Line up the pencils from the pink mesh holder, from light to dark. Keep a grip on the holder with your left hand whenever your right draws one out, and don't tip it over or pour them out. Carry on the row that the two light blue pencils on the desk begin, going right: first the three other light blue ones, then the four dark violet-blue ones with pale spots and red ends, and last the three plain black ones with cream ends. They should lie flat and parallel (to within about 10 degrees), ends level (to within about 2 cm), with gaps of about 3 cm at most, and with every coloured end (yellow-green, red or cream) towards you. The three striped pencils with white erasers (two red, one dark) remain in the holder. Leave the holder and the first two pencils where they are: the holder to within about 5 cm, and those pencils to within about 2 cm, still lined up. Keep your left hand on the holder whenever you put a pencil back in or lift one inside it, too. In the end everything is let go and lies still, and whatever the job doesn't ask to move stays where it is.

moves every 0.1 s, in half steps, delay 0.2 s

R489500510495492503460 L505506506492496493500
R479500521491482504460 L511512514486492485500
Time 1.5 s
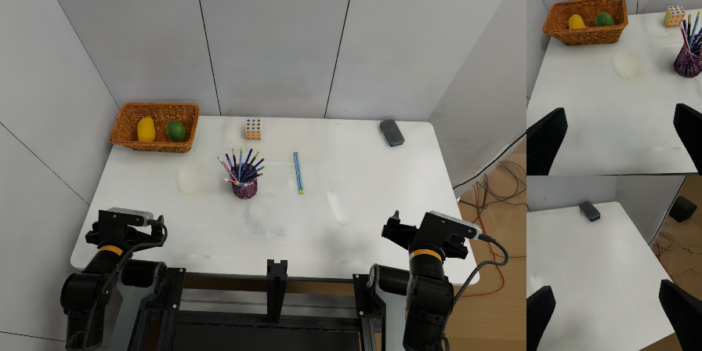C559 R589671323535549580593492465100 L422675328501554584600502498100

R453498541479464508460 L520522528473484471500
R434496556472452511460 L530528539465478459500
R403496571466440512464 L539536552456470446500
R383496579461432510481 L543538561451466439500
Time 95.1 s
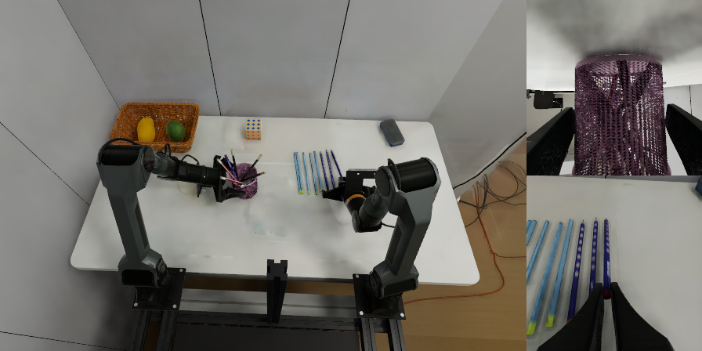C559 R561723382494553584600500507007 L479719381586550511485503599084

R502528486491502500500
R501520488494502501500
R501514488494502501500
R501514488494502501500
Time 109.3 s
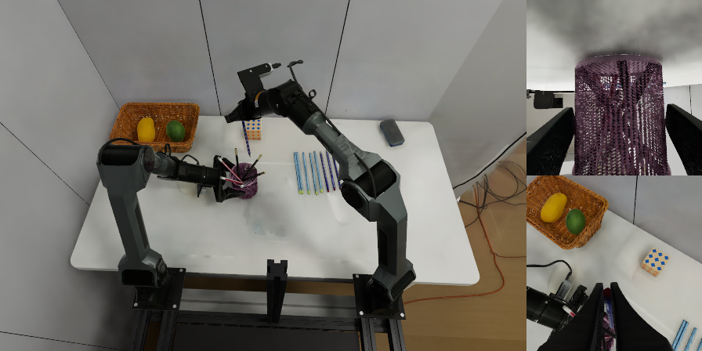C559 R484663406451569553580512559006 L479719381586550511485503599084

R668526548537534507500
R666532535536532505500
R664536527536532505500
R663538519537532502500
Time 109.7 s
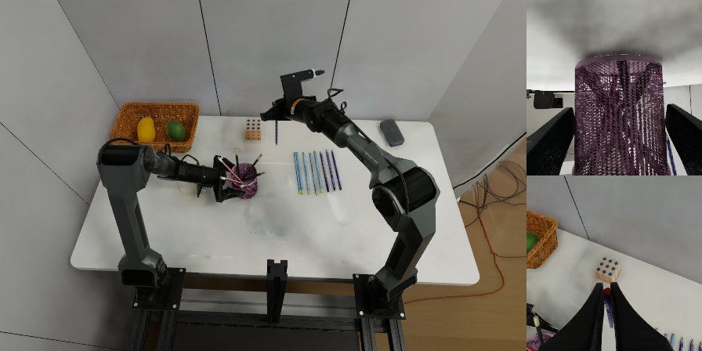C559 R510668414460556573590507543006 L479719381586550511485503599084

R664540512537532502500
R663544506536532500500
R662546499537532502500
R645552492537530502500
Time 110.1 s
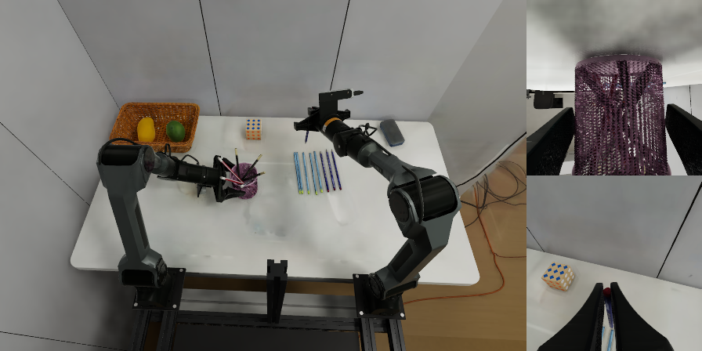C559 R540678416477540589597502525006 L479719381586550511485503599084

R630562488535528503500
R585572488526520503500
R548574490518512505500
R523556473505506502500
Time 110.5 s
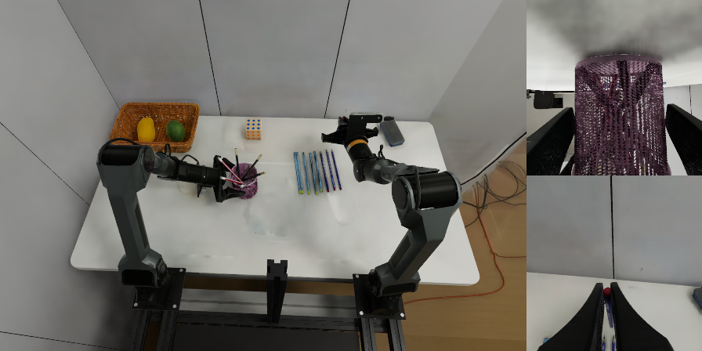C559 R560687415490525596599500510006 L479719381586550511485503599084

R516542455496504500500
R514548438484502499500
R513556429477502498500
R513564429472502498500
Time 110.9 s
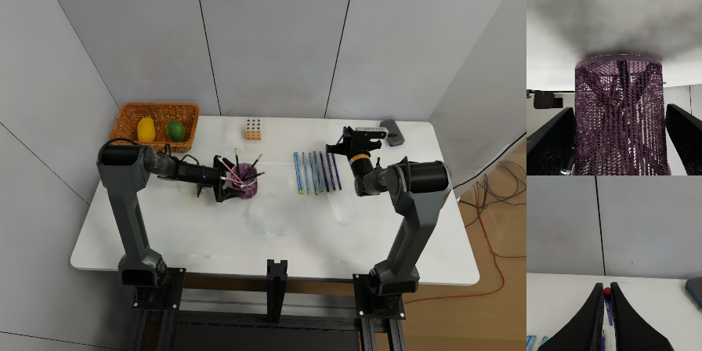C559 R563693411492518598600501508006 L479719381586550511485503599084

R513568429470502499500
R513576429470502497500
R511582430468502498500
R511588435468502498500
